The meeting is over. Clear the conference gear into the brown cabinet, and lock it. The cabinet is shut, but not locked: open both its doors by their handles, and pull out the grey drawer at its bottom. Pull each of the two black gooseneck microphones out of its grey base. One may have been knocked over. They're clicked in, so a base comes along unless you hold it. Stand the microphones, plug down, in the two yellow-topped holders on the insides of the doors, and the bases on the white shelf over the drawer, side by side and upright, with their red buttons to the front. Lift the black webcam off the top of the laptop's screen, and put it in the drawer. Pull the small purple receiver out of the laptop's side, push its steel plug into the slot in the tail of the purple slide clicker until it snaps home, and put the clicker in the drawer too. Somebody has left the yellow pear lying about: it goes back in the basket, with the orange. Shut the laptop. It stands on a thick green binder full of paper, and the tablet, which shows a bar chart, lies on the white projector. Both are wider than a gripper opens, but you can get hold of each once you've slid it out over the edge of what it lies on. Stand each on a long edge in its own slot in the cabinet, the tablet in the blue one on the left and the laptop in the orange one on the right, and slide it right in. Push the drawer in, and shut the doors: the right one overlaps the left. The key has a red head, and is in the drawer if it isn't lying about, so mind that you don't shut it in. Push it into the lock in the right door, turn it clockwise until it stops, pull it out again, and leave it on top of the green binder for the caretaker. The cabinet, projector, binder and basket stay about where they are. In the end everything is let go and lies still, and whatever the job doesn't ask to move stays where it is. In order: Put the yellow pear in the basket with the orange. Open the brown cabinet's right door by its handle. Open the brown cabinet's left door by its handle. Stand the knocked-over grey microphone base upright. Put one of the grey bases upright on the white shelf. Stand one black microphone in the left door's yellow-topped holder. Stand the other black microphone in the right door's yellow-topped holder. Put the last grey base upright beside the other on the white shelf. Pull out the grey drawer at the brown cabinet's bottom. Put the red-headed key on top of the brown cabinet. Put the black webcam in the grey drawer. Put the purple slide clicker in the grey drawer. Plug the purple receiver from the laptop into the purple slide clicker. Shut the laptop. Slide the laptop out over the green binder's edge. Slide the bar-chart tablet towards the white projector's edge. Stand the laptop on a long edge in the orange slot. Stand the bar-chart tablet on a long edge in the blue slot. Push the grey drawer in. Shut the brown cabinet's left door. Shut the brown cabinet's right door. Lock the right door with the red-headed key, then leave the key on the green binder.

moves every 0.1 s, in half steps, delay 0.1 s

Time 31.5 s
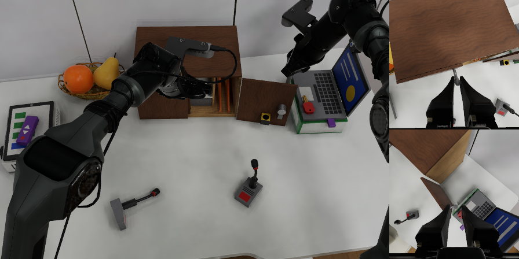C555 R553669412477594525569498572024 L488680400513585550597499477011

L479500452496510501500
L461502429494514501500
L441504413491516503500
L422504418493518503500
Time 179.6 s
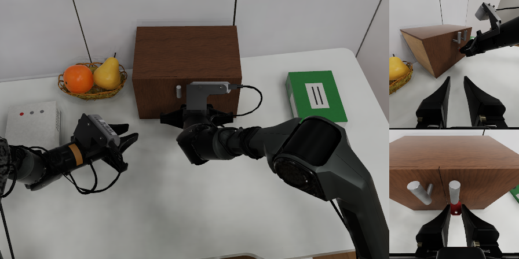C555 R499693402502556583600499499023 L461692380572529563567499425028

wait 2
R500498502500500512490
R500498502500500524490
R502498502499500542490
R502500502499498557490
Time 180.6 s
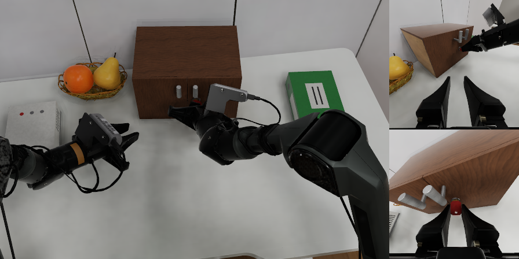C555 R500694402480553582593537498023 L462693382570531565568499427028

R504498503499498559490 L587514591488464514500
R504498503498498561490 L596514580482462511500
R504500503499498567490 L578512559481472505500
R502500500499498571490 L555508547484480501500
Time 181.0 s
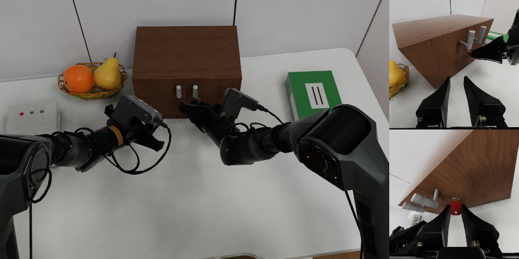C555 R500694402461544581573568498023 L478696395553542574581501441028

R502500500500498575490 L528504541492490499500
R502500500498498577490 L509500542494492497500
R502500500496498574490 L503498533
R502500500493500570490 L504496525
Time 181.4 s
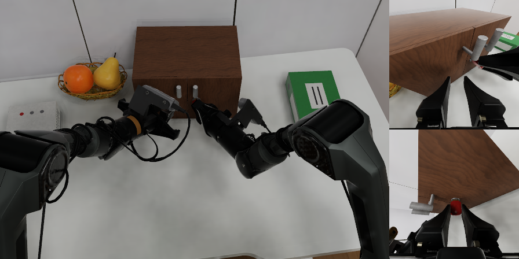C555 R500695402447526581541591498023 L480697401549545574584499445028

R502500500492500549490 L502496514
R502500500495500530490 L500496510
R502500498499500506490 L501496508
R500498498501502492490 L501494508
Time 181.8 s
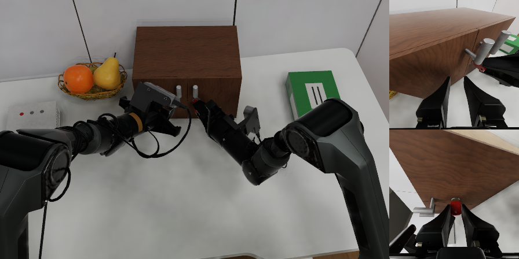C555 R500695402442517580523597496023 L481698402550545574583499445028

R499500496503502484490 L503494509
R499500492504502478490 L501496506
R499500494503502484490 L501496504
R501500494500502490490 L499496504
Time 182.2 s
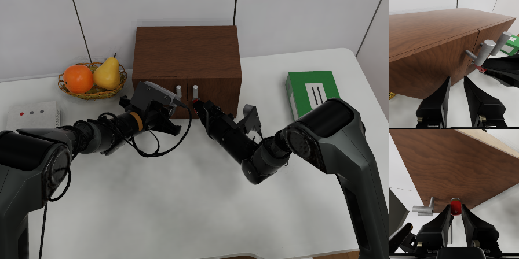C555 R500695402444520580532595498023 L481697403550545574583499445028

R501498494 L501496504
R501498494 L501496504
R501500494 L502496502
R501500494 L500498502
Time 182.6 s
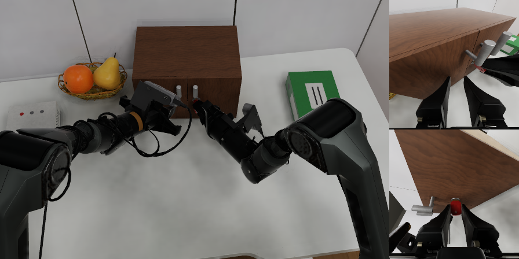C555 R500695402444521580533594498023 L481697403550546574583499445028

R501500496 L500498502
R501500496 L499498504
L500496502
L502496502
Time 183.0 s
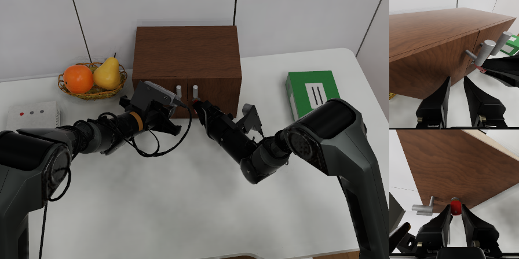C555 R500695402445522581534594498023 L481697403550546574583499445028

L502496502
L500496502
L499496504
R501500496 L499496504
R499498492 L502496502
R500498488 L502496502
R500500486 L502498502
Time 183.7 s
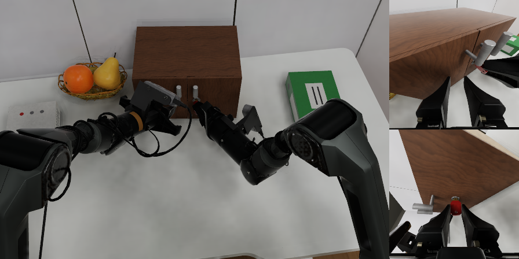C555 R500695401445522581534594497023 L481697403550546574583499445028

R500498486500502500490 L500498502
R500498486 L500496502
R499498484
R500500486
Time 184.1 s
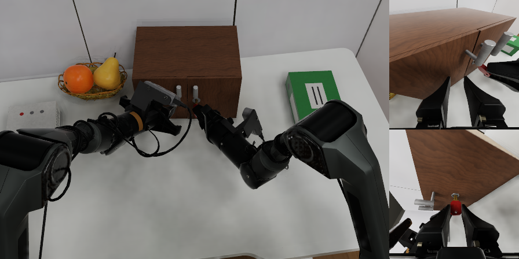C555 R500695398446523581534594496023 L481697403550546574583499445028

R500500486 L502498502
R499498484
R498494486 L500496502
R496492487
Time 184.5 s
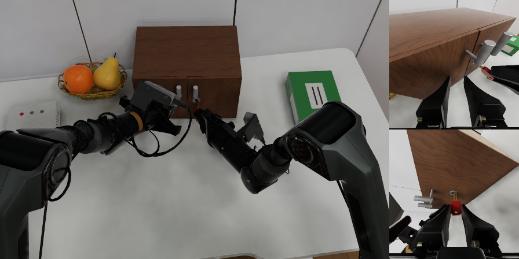C555 R501696396447524581535594495023 L481697403550546574583499445028

R494490489
R491490491506498503490
R491490494
R492490497
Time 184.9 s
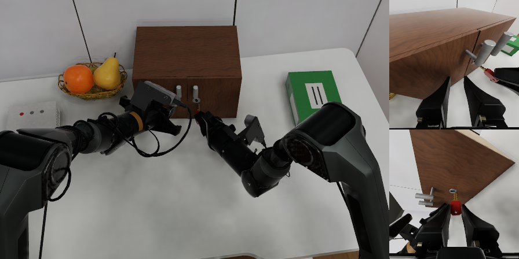C555 R501696394447524581535594495023 L481697403550546574583499445028

R492492499
R492494499
R492494499
R494496499
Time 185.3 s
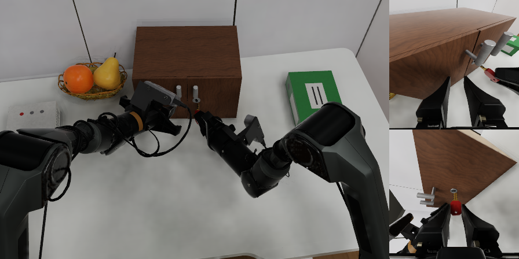C555 R501695394447523582534594496023 L481697403550546574583499445028

R496498499
L502496502
hold
hold
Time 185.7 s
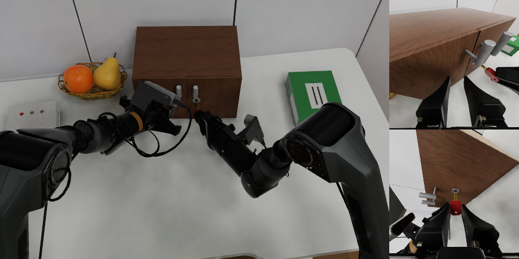C555 R501695394447522582534594497023 L481697403550546574583499445028

hold
R503498494 L497492495
R509496491501500496490 L492488489
R541478484502502486490 L480476470
R570462481505506479490 L469466452
R607446475507508467490 L463462441
R636446473507512459490 L464460435
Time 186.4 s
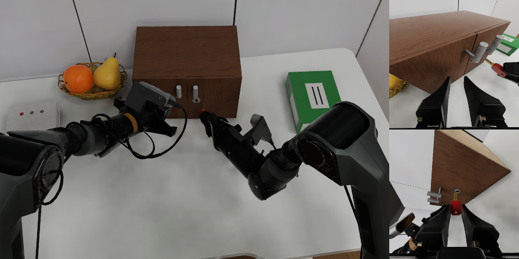C555 R506690391448523582540591500023 L477694399549546575584498446028

R644464487506514448490 L474468445
R640484500505512442490 L483476457
R630510537503510434490 L492488472
R625528565502510427490 L497496479
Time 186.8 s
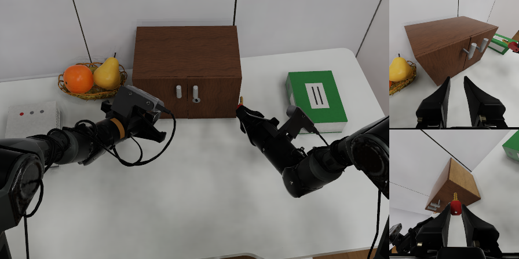C555 R531683391464532587567574500023 L473689392549545575584499446028

R625538581498506423490 L500498486
R628536588496504422490 L502498486
R635542581490502423490 L502498488
R640546571486502425490 L502498488
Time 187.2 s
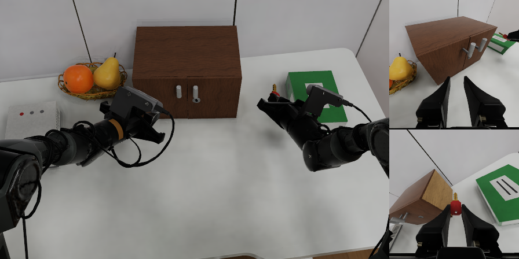C555 R552687405483543589591541498023 L472689391549545575584499446028

R641546557483500432490 L502498490
R636544546482498438490 L501498494
R605546529483498455490
R574548516485498467490
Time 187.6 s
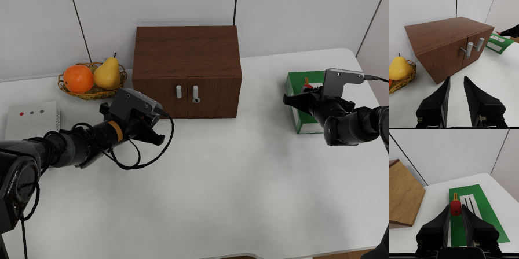C555 R573692414500553585600507496023 L473688390550545574583499445028

R539546506490498484490
R520540501493500493490
R510528500
R508514501
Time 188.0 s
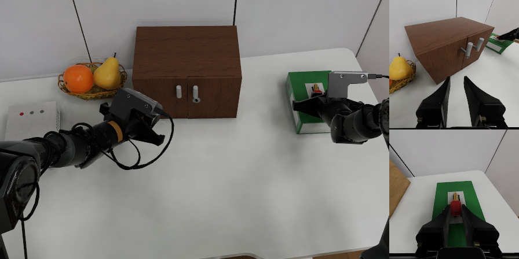C555 R577699415502556583600500497023 L473688390550545574584499445028

R508506501
R508502501
R508502501
R506502501
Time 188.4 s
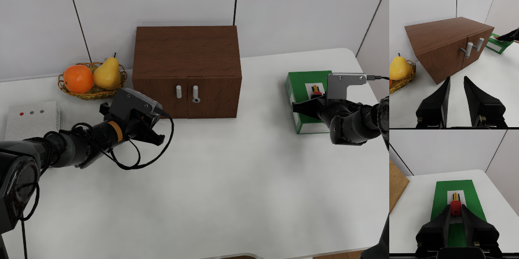C555 R577700415502556583600499498023 L473688390550545574584499445028

R508502501
R508502501
R506500501
hold
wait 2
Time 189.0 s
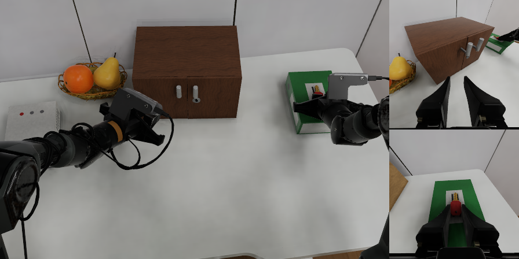C555 R578700415503556583600499497023 L473688390550545574584499445028

R500500500500500500515
R500500500500500500515
R500500500500500500512
hold
hold
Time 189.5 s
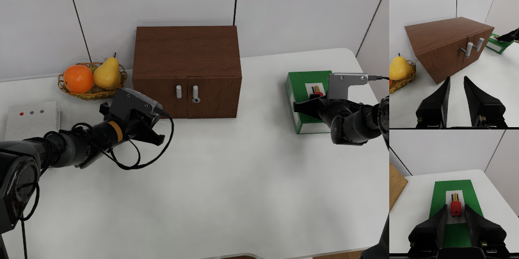C555 R578700415503556583600499497036 L473688390550545574584499445028

hold
R500498498
R499494496
R500476488
R499460480
R499438459
R499428443
R499426431
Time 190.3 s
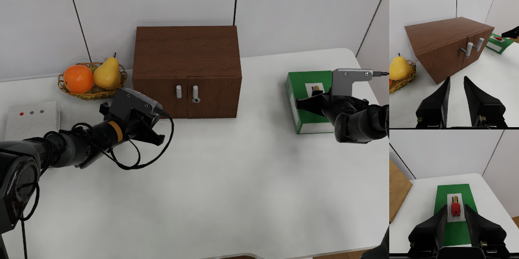C555 R578690411503555584600499497036 L473688390550545574584499445028

R498428425
R496448437
R496466451
R495488469
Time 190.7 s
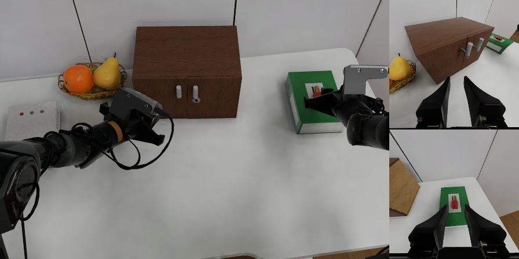C555 R578679402503554584600499496036 L473688390550545574584499445028

R495498481
R494504487
R494504489
R494504489
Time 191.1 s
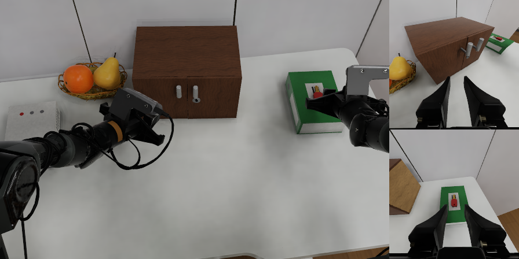C555 R579678401504555584600499496036 L473688390550545574584499445028

R494504489
R495504493
R497502495
hold
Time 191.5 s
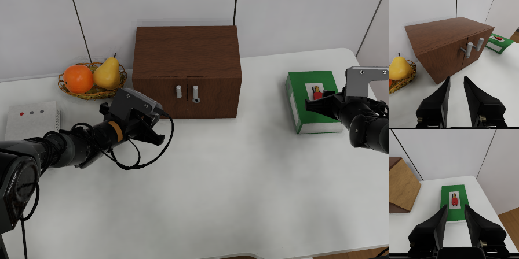C555 R578678400503556583600499497036 L473688390550545574584499445028

hold
hold
hold
hold
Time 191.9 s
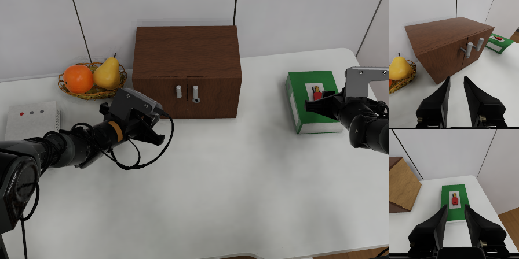C555 R578678400503556583600499497036 L473688390550545574584499445028

hold
hold
hold
hold
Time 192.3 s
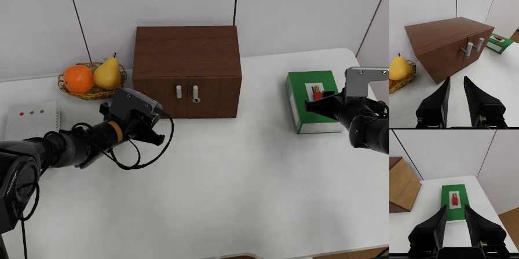C555 R578678400503556583600499497036 L473688390550545574584499445028

hold
hold
hold
hold
